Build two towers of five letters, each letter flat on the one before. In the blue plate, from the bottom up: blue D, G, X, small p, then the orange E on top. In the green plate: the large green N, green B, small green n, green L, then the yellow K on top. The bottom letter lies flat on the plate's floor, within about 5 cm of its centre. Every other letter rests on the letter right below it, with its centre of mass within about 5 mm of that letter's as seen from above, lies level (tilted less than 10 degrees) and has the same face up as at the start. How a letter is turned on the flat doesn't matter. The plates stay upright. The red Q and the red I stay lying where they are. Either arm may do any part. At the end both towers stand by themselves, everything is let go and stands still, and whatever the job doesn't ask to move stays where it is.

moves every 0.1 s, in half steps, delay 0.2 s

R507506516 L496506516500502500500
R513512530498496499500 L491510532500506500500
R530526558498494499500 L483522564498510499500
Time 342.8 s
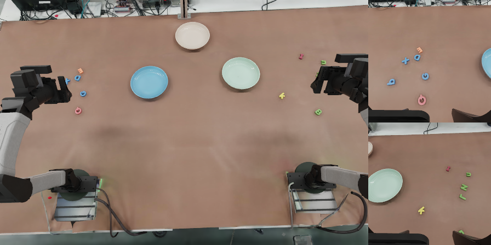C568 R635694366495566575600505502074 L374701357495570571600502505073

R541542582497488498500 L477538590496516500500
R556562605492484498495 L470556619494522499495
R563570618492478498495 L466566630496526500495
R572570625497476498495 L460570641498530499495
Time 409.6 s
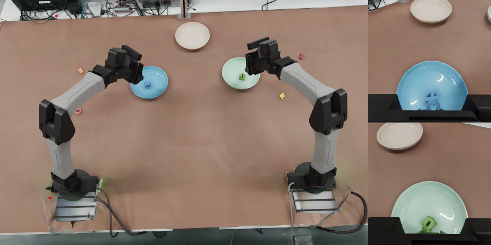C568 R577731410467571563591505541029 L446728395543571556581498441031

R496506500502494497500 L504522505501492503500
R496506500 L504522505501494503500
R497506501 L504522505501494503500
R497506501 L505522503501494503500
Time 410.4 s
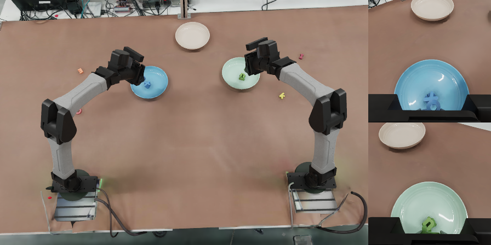C568 R576732410467571563590503544029 L447731395540572557582499443031

L498494503
L499494502
L497496501
L497496501
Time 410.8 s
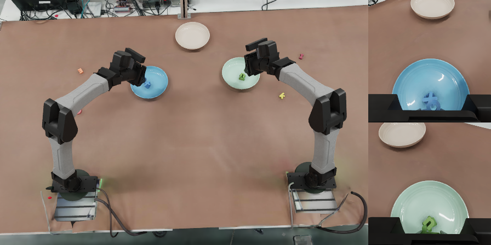C568 R576732410467571562590503544029 L447732395540572557583499444031

L497496501
L497496501
L498496499
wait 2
R493514512503502502500 L504514514501500498500
R487530523505500503500 L510528524505500496500
R487532523 L511528525
R489542519 L512542523
R491538516 L508544518
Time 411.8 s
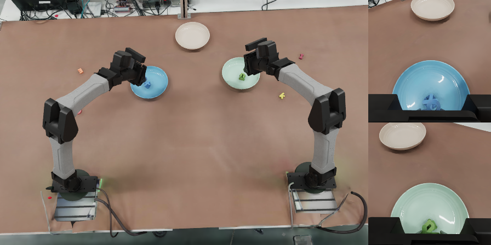C568 R575735412466569564590503544029 L448733397541570559583499444031

R490532517 L508544518
R489526515 L506540515
R492520509 L504534509498500499500
R494516506 L500528504
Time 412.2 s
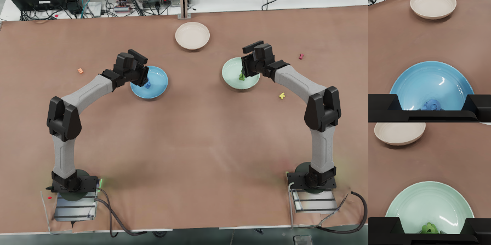C568 R574741413466570563590503544029 L449739399541570559583499444031

R496514503500500500500 L497526501497500501500
R501518498 L497530498
R502522497 L497530498495500502500
R500522496497500498500 L497530498
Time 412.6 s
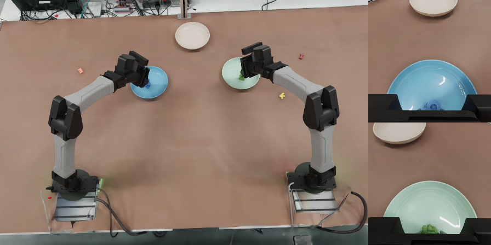C568 R574743414466569564590503544029 L449741399541570559583499444031

R501516498 L497526498
R499508502 L498522499
R499506502 L498518499
L498518499
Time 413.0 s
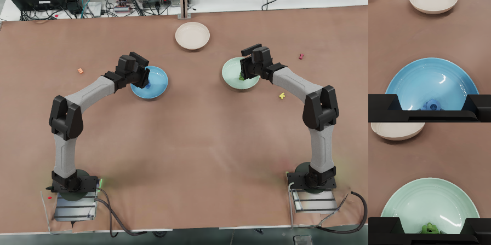C568 R574745413467570563590503544029 L449742399540571558583499444031

L498518499
L498516499
L498512499
R499494502 L497506501
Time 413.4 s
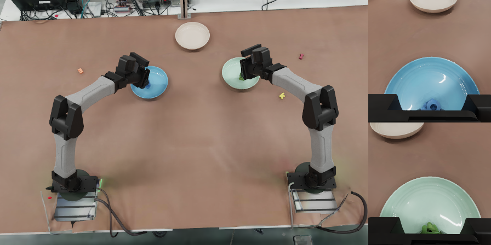C568 R574746413467571562590503544029 L449744399540572557583499444031

R499494502
R499494502
R499494502
R499494502
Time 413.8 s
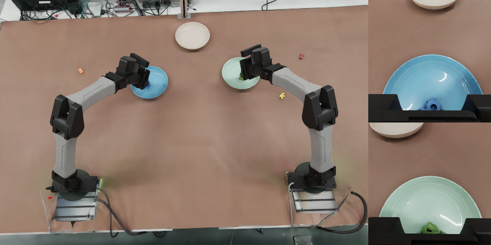C568 R574746413467571562590503544029 L449745399539572557583499444031

hold
hold
R502504497
R502504497
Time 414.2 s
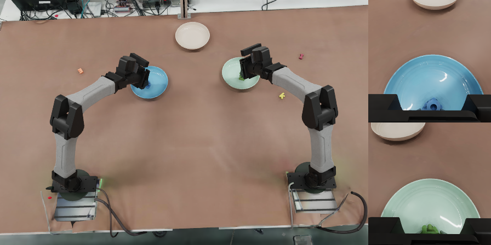C568 R574745414466570563590503544029 L449745399539572557583499444031

R503504495
R503504495
R503506495
R503504495
R503506495
R503504495
R505504496
R505504496
R505504496
R502504497
R504504497
R504502497
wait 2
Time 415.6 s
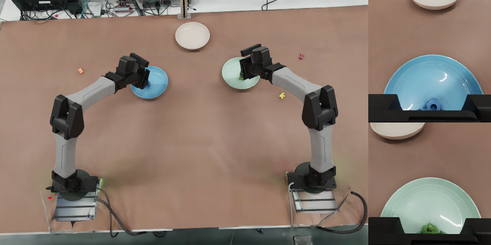C568 R574746413467571562590503544029 L449745399539572557583499444031

R501496503502502501514 L500498500500500500514
R501496503502502501514 L500498500500500500513
R501496503502502501509 L501498498500500500508
R500492504
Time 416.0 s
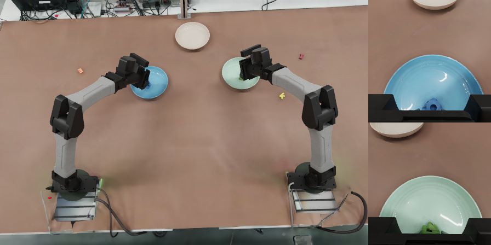C568 R574747413467571562590503544046 L449745399539572557583499444047

R498492503
R498492503
R498492503
R497474505505500503500 L502482501503500499500
R496458507509500505500 L503464504506500497500
R498424508514502508500 L498432508512498495500
R500392509517504510500 L496400511517496491500
R535364499519526511495 L457378531518482489495
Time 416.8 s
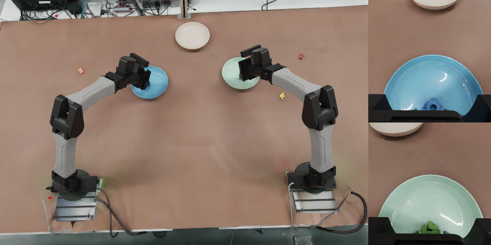C568 R574747412467571562590503544042 L449745399539572557583499444045

R571352484518546512495 L422360550519468490495
R612380464511570509495 L376372566516452493495
R634414453503586506500 L348392575509440496500
R650456444494596503500 L332416567503434499500
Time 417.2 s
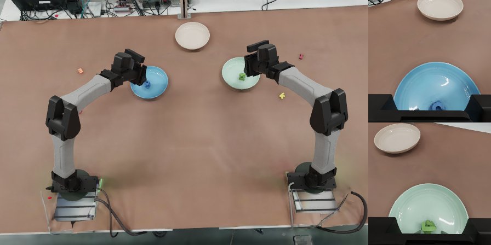C568 R579728409472564571595505532037 L442735404537567564588497452038

R658486435487602502500 L332434555499432502500
R655504424486604501500 L333452540496434503500
R648506416487604499500 L336466532494434503500
R638512412489600499500 L331480524491434504500
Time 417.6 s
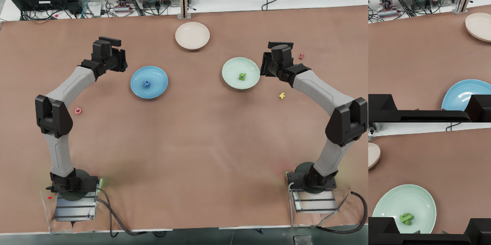C568 R599724402504567574599507488036 L418727416516565574598496482038

R629518412492596498500 L326490520489434503500
R610538417495584497500 L324510512486432504500
R593552428496574495500 L324526500482432504500
R569556447499554497500 L334538490482436504500
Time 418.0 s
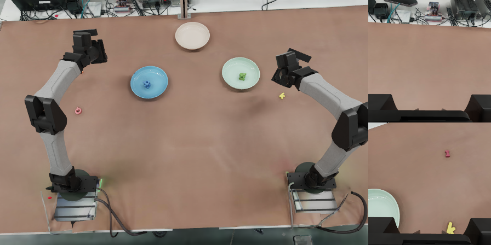C568 R617729391535571561584505446036 L394722422493565576599494514038

R550552468502540497500 L345540482483440502500
R533542486504526497500 L368544479485448503500
R523534499505516498500 L385544479487454502500
R517524507505512498500 L414550482491464504500
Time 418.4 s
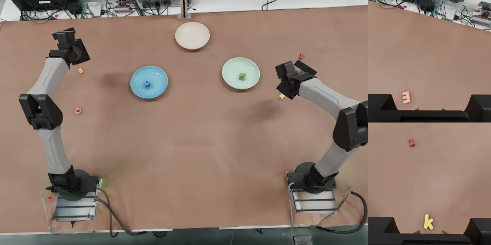C568 R624738382548572550571502429036 L370728422473570566590495543038

R514518512505508498500 L436552483493472505500
R511510518506506497500 L459550486494480503500
R511508518506506497500 L474550493495486504500
R512508516505506498500 L483536497497490505500
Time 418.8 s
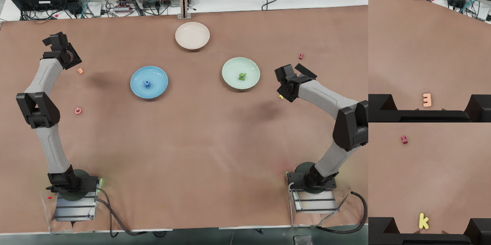C568 R625740381549573549569502428036 L360734420464572559583496555038

R511510513504506497500 L482522499499492506500
R509508512504504497500 L484510500502494505500
R505504507 L485506503502494505500
R502498505 L484506500500494504500
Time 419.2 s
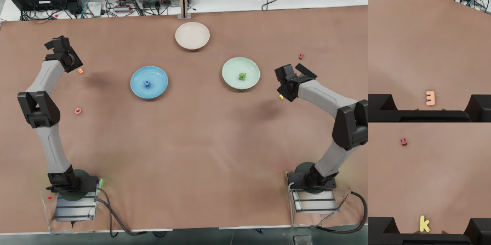C568 R626741383550572548568502426036 L360738420463573558582497556038

L484502500500494504500
L486502501500496504500
L488502500
L493502501
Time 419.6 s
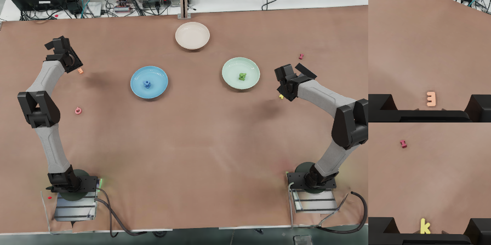C568 R626741384551570549567503426036 L359739420462573557582498558038

L496500503
hold
hold
L501496503
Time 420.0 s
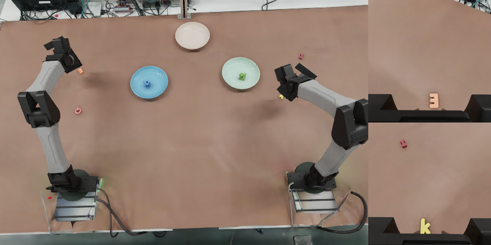C568 R626741383551571549567503426036 L358739420460572556581499559038

L501492503
L501492503
L501492503
L501492503
L501492503
L502492501
R498516515503500502500 L500514516504500500495
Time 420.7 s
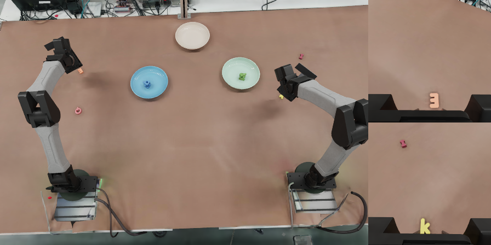C568 R626741383551571549567503426036 L358740420460572556581499559038

R499532531505500503500 L498532529504500500495
R498532533505500503500 L498536529
R497540530 L497546526
R494536527 L496546516
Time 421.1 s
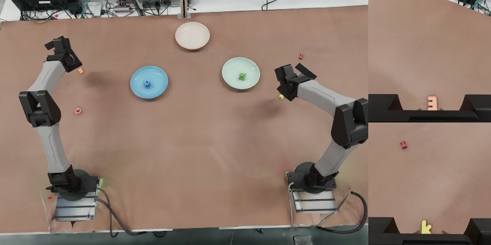C568 R627744386551570550566504425036 L358742423460571558581497559031

R493532528503496502500 L496538519
R495530525 L495532518
R495524518 L497520514
R495520509500494500500 L498518508
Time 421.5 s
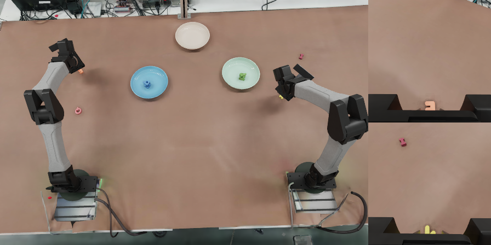C568 R627749388551570550566506425036 L357748425460572557581498559031

R495522502497494498500 L499518502
R497524498494494499500 L501522498
R497526496492494498500 L499530493496502500500
R498526495492494498500 L501540487493500501500
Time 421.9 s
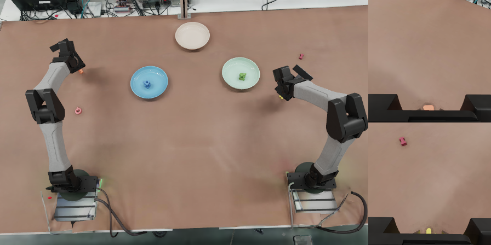C568 R628750389551569551566506425036 L357748427460570559581497559031

R497524494492494498500 L501542482491502500500
R496520495494494499500 L501542482491502500500
R496516500496494500500 L501542482489500499500
R495514502496494500500 L502536485491502500500
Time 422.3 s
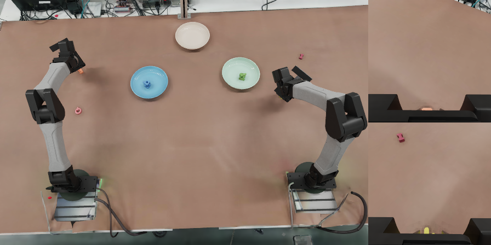C568 R628752388552570549566504425036 L357749427460570560581496559031

R495512502496494500500 L502532485491502500500
R495512502 L502530485491502500500
R495510502 L501522489493500501500
R494506503 L501514494
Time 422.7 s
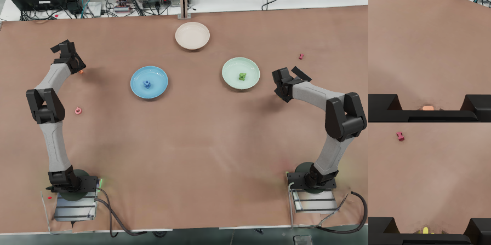C568 R628753388552570549567503426036 L357752426460571558581498559031

R494502503 L501506494
R494500503 L500500496
R494498503 L500498496
R496498503 L501496498
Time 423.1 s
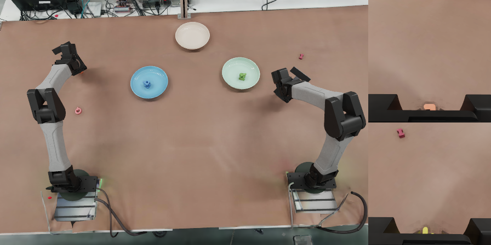C568 R628754388551571549568502426036 L357754426460572557581499559031

R496498503 L501496498
R498496503 L501496498
R498496503 L501496498
R498496503 L501496498
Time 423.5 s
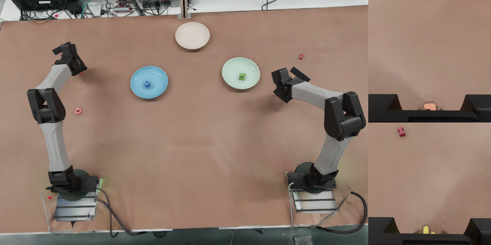C568 R627754388551571549568502427036 L357754425460572557581499559031

R498496503 L501496498
R498496503 L501496498
R498496503 L501496498
R499496502
R499496502 L500496500
R499496502 L499494502
R499498502502502501495 L499494502503500499495
R499498502502502501495 L499494502503500499495
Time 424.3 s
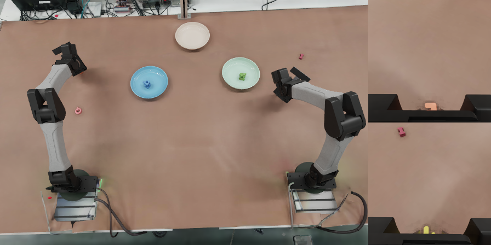C568 R627754388550571549568502427036 L357754425460572556581499559031

R500498500500500500495 L499494502503500499495
R500500500500500500495 L501494503503500499495
R501500498500500500495 L501494503503500499495
R501500498500500500495 L501496503503500499495
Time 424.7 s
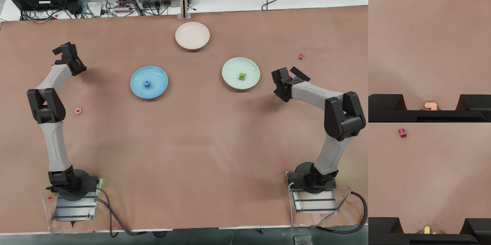C568 R627754388550571549568503427023 L357754425460572556581499559023

R501500498500500500495 L502498501501500498495
R501500498500500500495 L502496501501500498495
R501500498500500500495 L502496501501500498495
R501500498500500500495 L502496501500502500508
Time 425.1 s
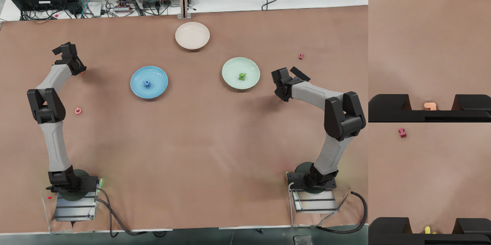C568 R627754388550571549568503427018 L357754425460572556581499559017

R501500498500500500495
R501500498500500500508
hold
hold
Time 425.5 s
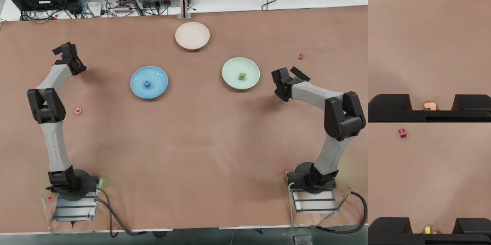C568 R627754388550571549568503427018 L357754425460572556581499559017

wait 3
R501484503504500500500 L501480503504500500500
R499468506508500502500 L502462505507500499500
R498434512516500504500 L504426509513502501500
R496402519524500506500 L505392512521502500500
R484362528526488507500 L534356512522510501500
R473340531525478505500 L561338514523520499500
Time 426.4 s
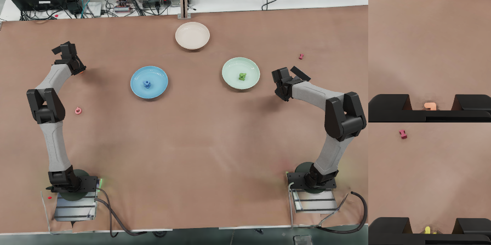C568 R627750389550570552568506427018 L357750425460571558581498559017

R446350543514454499500 L604358506516532500500
R421364552506434494500 L645384499509544500500
R399406549495416488500 L678418489502554501500
R383440545489406482500 L687442481496558503500
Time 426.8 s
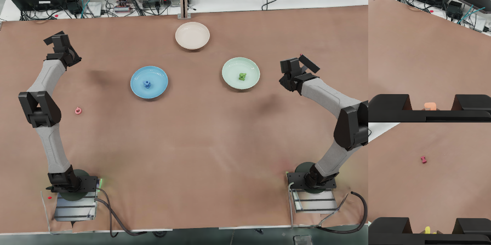C568 R622728398539563567577518439018 L365729427465564569586494550017

R376474541486402481500 L680462470494560503500
R372500545484400480500 L670472462494558503500
R372522541484402480500 L663480451494558503500
R374530533486404481500 L662486444491558504500
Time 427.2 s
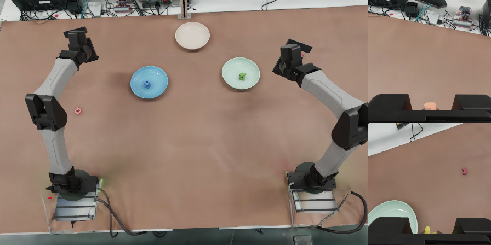C568 R604718406510563577597512477018 L394723424486565575597495522017

R383532521486414483500 L663492433491560504500
R392532513487420486500 L664494429491560504500
R412540501487434486500 L654498421493560505500
R428552494487444486500 L644498418494558503500
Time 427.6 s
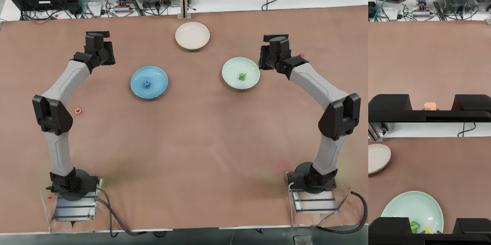C568 R585721413482565574598506519018 L418723415507568573600498492017

R451558484486460488500 L625504421494552503500
R468560484487470490500 L609506428495546502500
R484544484489482491500 L587514439496538503500
R491530488492488493500 L570518448497532501500
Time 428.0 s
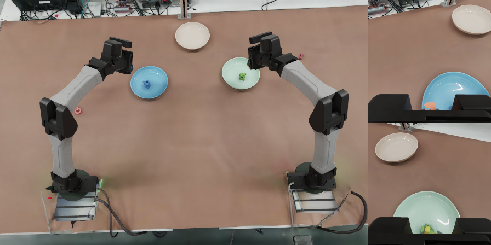C568 R576726413469567567592504539018 L439725404525571566594499466017

R494522490492492493500 L547518465500522500500
R494522490494494494500 L536514481504516497500
R494522490493494496500 L524496498508510493500
R494522490493496496500 L523480508511506492500
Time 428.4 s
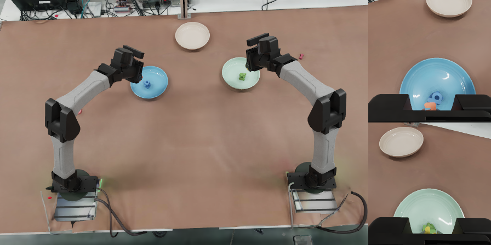C568 R575727413467568566591504542018 L445732396530576558589500454017

R496520491493496496500 L524468511512504491500
R498516492493498496500 L523464513512504491500
R498506495 L522466510512504491500
R499496497 L522466510512504491500
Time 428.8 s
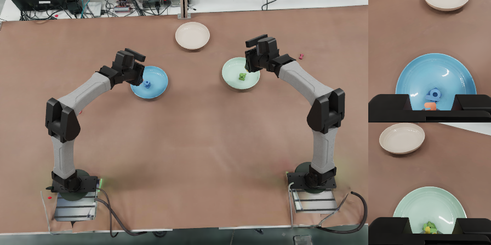C568 R575730412467571563590503543018 L445734395530576557588500453017

R500492500 L518468508511504492500
R500494500 L514480503507502495500
R500494500 L509496500
R499494502 L501508498
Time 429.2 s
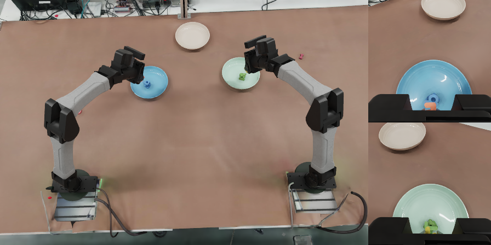C568 R575731411467571562590503543018 L448729397534572561588499452017

R499494502 L497516496
R499494502 L495514497
R500496500 L495512497
L497510498
